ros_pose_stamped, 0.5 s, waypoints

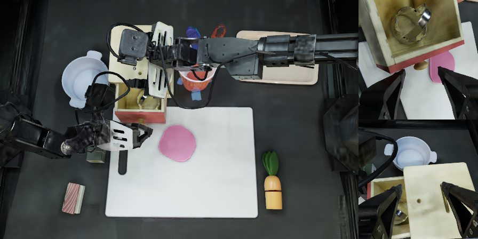R 119 101 148, 19 74 -64, 98 -10 17, 61. L -4 87 51, 37 -58 -72, -25 -81 53, 53. Camera -192 -12 826, 27 1 -96, 1 -100 0
right_pose: {position: {x: 0.1194, y: 0.1009, z: 0.1476}, orientation: {x: -0.649, y: -0.632, z: -0.361, w: 0.221}}
right_gripper: {position: 0.0612}
left_pose: {position: {x: -0.0040, y: 0.0867, z: 0.0512}, orientation: {x: 0.926, y: -0.062, z: 0.221, w: 0.299}}
left_gripper: {position: 0.0527}

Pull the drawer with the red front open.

right_pose: {position: {x: 0.1195, y: 0.1010, z: 0.1476}, orientation: {x: -0.649, y: -0.632, z: -0.361, w: 0.221}}
left_pose: {position: {x: 0.0074, y: 0.0869, z: 0.0505}, orientation: {x: 0.962, y: -0.041, z: 0.211, w: 0.170}}
left_gripper: {position: 0.0423}
